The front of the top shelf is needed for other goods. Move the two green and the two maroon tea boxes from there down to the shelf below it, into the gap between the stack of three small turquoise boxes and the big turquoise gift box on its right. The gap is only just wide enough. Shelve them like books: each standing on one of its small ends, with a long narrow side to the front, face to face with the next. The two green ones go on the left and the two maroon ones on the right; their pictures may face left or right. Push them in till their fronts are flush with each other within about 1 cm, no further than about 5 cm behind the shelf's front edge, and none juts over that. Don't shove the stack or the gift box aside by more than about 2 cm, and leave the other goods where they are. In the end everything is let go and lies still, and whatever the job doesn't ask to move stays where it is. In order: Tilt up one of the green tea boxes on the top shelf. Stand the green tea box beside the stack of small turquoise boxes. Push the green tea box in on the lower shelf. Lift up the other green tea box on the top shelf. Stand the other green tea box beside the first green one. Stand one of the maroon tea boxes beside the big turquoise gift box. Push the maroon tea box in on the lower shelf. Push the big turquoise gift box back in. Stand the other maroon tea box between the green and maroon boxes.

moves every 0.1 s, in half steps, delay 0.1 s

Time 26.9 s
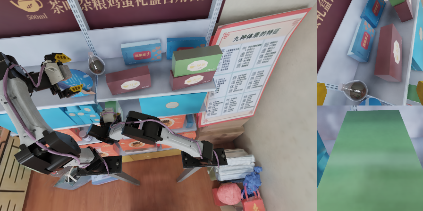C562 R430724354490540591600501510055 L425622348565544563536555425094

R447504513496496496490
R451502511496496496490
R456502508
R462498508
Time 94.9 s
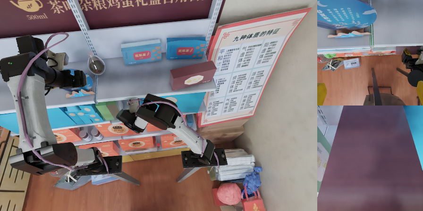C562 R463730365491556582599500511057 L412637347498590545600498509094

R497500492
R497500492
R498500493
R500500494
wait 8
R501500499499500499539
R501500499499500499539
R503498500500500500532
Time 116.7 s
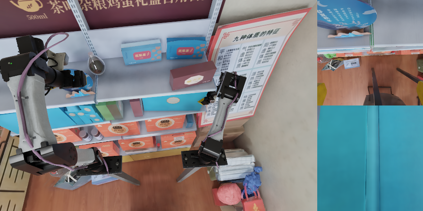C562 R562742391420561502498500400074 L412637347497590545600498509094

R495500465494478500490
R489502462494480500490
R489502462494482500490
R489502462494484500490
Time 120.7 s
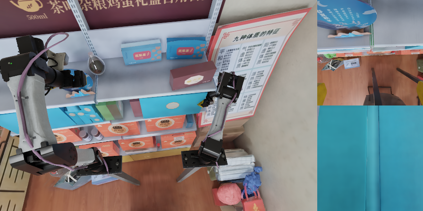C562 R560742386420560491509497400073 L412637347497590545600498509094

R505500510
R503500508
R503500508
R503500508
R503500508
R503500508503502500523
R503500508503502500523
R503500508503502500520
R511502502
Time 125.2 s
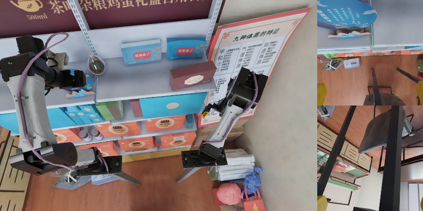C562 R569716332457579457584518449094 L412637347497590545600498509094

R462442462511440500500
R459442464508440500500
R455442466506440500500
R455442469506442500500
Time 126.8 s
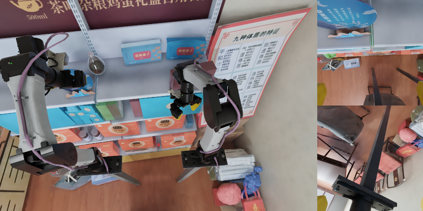C562 R531689334504593464577519560094 L412637347497590545600498509094

R455484521504444487500
R454486520504444487500
R453486521507444487500
R453484524507444487500
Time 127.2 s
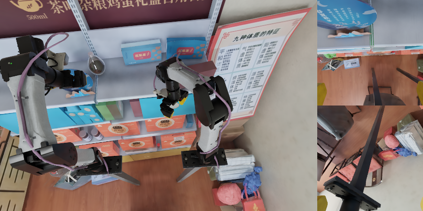C562 R519686338514595471558516580094 L412637347497590545600498509094

R457486531508444488500
R460486537510444487500
R469488550510444487500
R475488564511442486500
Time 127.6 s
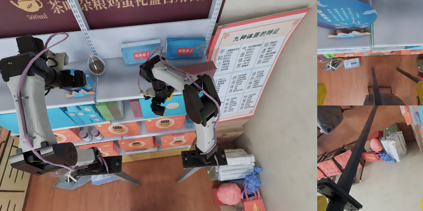C562 R508684343520596481535511593094 L412637347497590545600498509094

R488490580511442486500
R500490588511444486500
R511492570508454486500
R524492574507458484500
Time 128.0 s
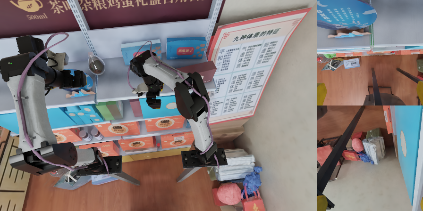C562 R501682355524597493510505599094 L412637347497590545600498509094

R534492581507460484500
R537492592507460484500
R535496571505468486500
R539496558504472484500
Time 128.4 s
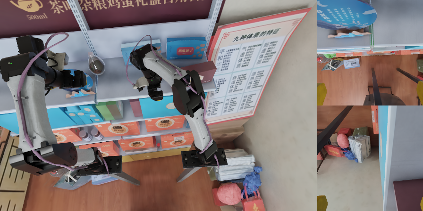C562 R502681367526597501494501600094 L412637347497590545600498509094

R540498548501476484500
R538498550502478486500
R538498547502482486500
R535500539502484486500
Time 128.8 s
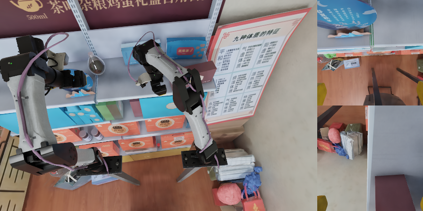C562 R505680374527596505484500599094 L412637347497590545600498509094

R529500533501486487500
R529500527501488487500
R529500527502490489500
R531500526502490489500
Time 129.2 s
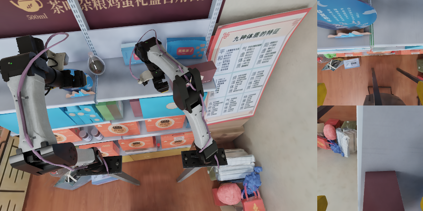C562 R506680377527596507479499598094 L412637347497590545600498509094

R529500527502492489500
R525502526502492489500
R522502521502494489500
R522504515502496489500
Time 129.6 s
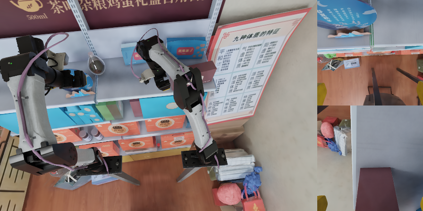C562 R508679380527596508476499597094 L412637347497590545600498509094

R522504512501496490500
R522504512501498490500
R520504511501498490500
R517504511501498490500
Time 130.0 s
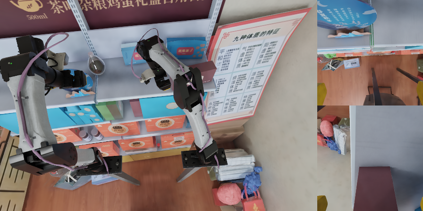C562 R508679380529595508475499597094 L412637347497590545600498509094

R510502507501498493500
R506500503
R503498500
hold
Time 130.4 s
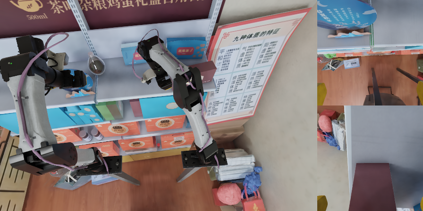C562 R510680382532594509474500597094 L412637347497590545600498509094

hold
hold
R526496505
R554494512
R577492517
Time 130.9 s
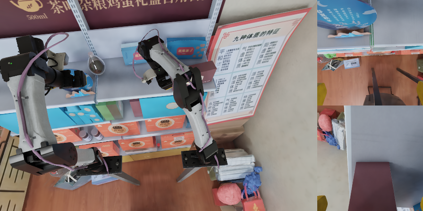C562 R512680382533594508474501597094 L412637347497590545600498509094

R581482522
R551470518510496504500
R536468517511494505500
R530476515510494504500
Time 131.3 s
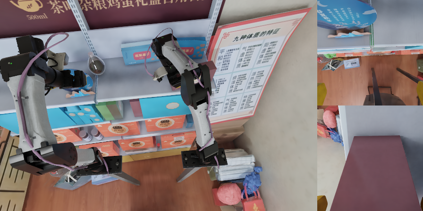C562 R525681385534594504477504597094 L412637347497590545600498509094

R524482509507496504500
R516484507507498504493
R507482504507498504493
R499480501507498504500
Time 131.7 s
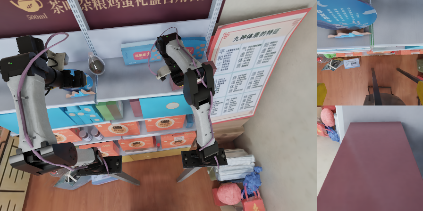C562 R529681386534594505476503597092 L412637347497590545600498509094

R497480500507498504500
R497480500507498504500
R497480500507498504500
R497482500507500504489
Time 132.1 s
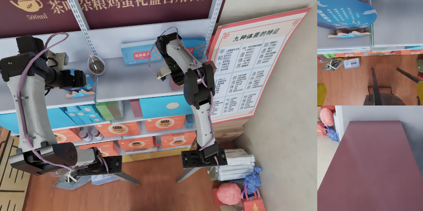C562 R529680386533594506475503597088 L412637347497590545600498509094

R497490500506500503489
R497500500501500501495
R497506500
R497504500
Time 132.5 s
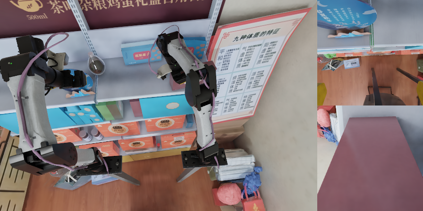C562 R529678386532594509474499597078 L412637347497590545600498509094

R497504500
R497504500500500500460
R500504500500500500460
R500504500500500500460
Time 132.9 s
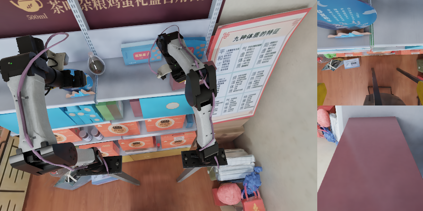C562 R529678386532594509474499597055 L412637347497590545600498509094

R500504500500500500460
R499504499500500500460
R500504500499500499460
R501492496
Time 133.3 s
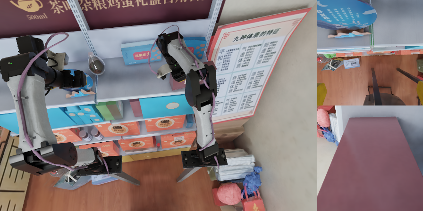C562 R529678386532594509474499597051 L412637347497590545600498509094

R503482491
R505468486
R506454481
R505456483
R505458489
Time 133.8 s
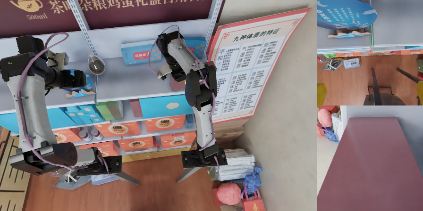C562 R529677385532594508474501597051 L412637347497590545600498509094

R505466491
R504468493
R504468496
R503468497
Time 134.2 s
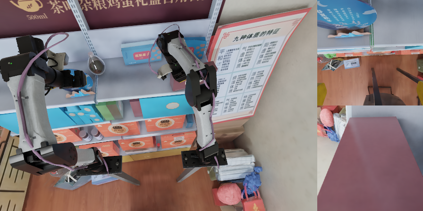C562 R529676384532594506474502597051 L412637347497590545600498509094

R503470497
R503476497
R503486497
R503496500
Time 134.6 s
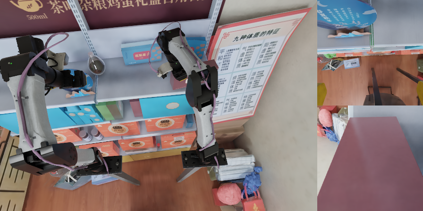C562 R529672384532595508475500597051 L412637347497590545600498509094

hold
R502504504
R502504504
R500504503
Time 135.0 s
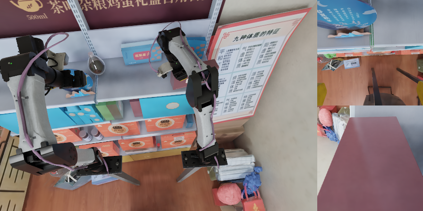C562 R530671383532594508475500597051 L412637347497590545600498509094

R499504504
R499504504
R500504503
R499506501
R499506501
R485492478504508501490
R473480456510514504490
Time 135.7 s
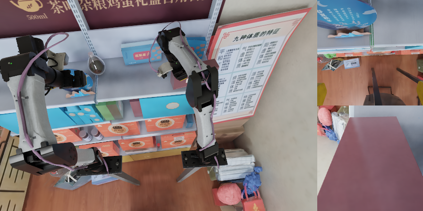C562 R530671384532594509475500597052 L412637347497590545600498509094

R466472440513516504490
R464464428516520507490
R465466426517526508490
R465474420517530508490
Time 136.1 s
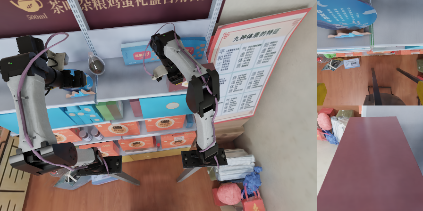C562 R524668376532594512479495598052 L412637347497590545600498509094

R477486443511524505490
R477492440510526507490
R474496434512528508490
R468498420513532510490
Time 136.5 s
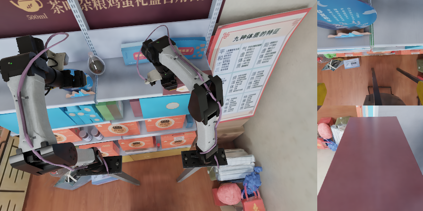C562 R517665365530594517490485598052 L412637347497590545600498509094

R474496440512524511490
R467506447513526515490
R463522449513528518490
R454532441513530518490
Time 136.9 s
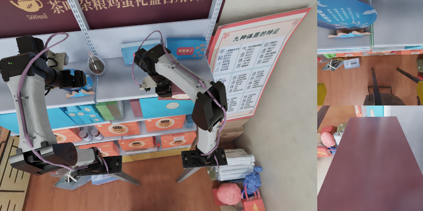C562 R512664355528594520501478598052 L412637347497590545600498509094

R440538438515530522490
R437540444516532529490
R441544452516532529490
R439546454517534532490
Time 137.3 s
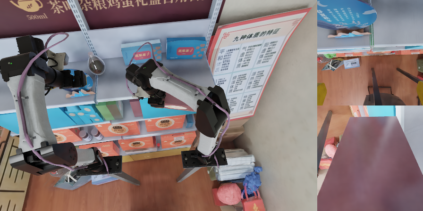C562 R503670345523594525513471595052 L412637347497590545600498509094

R434550457517534532490
R438550458515532531490
R438554464515532533490
R437556468517532535490
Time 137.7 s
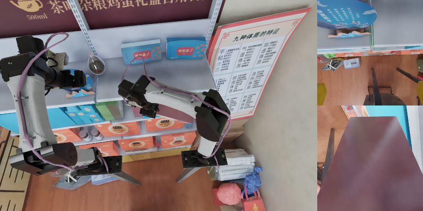C562 R494678338516594530528466590052 L412637347497590545600498509094

R443550473517530532490
R439552481519532532490
R437558485521534533490
R447556489518530528490
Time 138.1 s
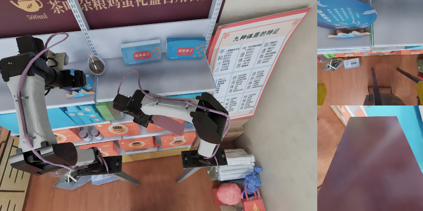C562 R487684332509593535541464584052 L412637347497590545600498509094

R445568492518532528490
R442572495521534530490
R452564499518528525490
R450566500519530529490
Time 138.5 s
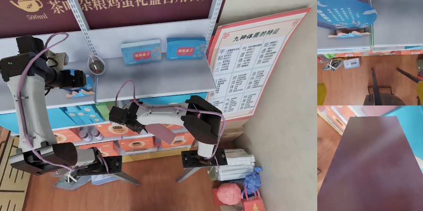C562 R478694328502590544558463573052 L412637347497590545600498509094

R445566503524532533490
R456554506519526526490
R455558507521526528490
R452558516524530533490
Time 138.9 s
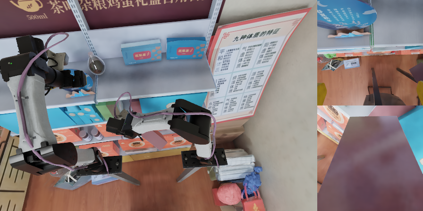C562 R471702327497586551570465562052 L412637347497590545600498509094

R448564523528534537490
R447568524529534539490
R447556533531534543490
R448544541532536544490
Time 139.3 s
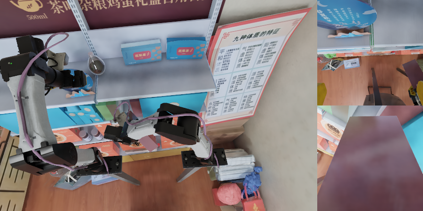C562 R464712329494579561582469548052 L412637347497590545600498509094

R448534547534534546490
R449528551535534544490
R456510541529524536490
R455498540529522536490
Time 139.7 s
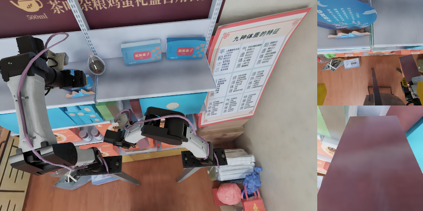C562 R459720334492569572592477532052 L412637347497590545600498509094

R459492538528520535490
R462496538528520532490
R473500529521516525490
R480500528519514521490
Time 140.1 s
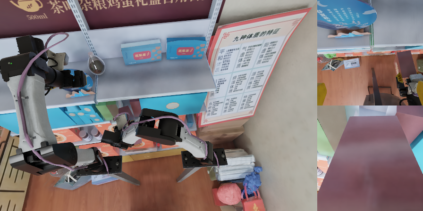C562 R453720338490560579597487522052 L412637347497590545600498509094

R481496526519514521490
R480498528520514519490
R482500527519514518490
R484500529519514518490
